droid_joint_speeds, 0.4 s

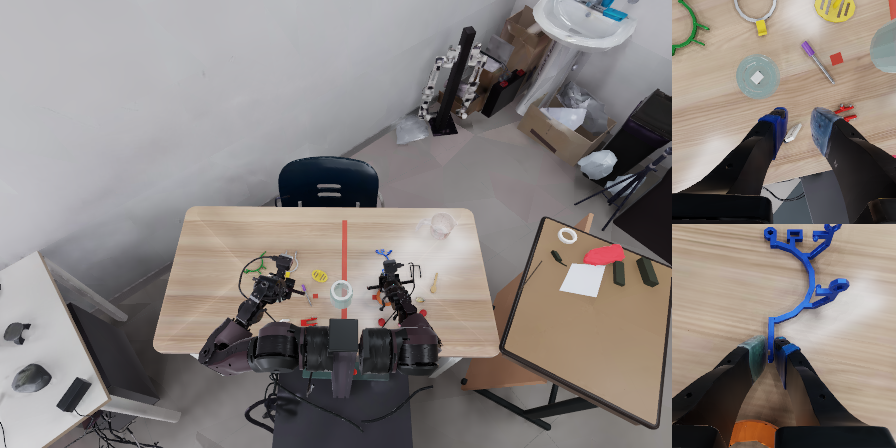R joints 19 18 -35 48 32 -2 3, 380 -150 12, 75 16 -64, 20 -98 -1, 4. L joints -6 -52 13 120 -48 14 73, 260 194 184, 40 -11 -91, -27 -96 0, 17. Camera -195 22 1337, 51 1 -86, 2 -100 0

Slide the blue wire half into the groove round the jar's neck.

[-0.25, 0.21, 0.07, 0.71, 0.04, -0.20, -0.35, 1.00, 0.00, 0.00, 0.00, 0.00, 0.00, 0.00, 0.00, 0.80]
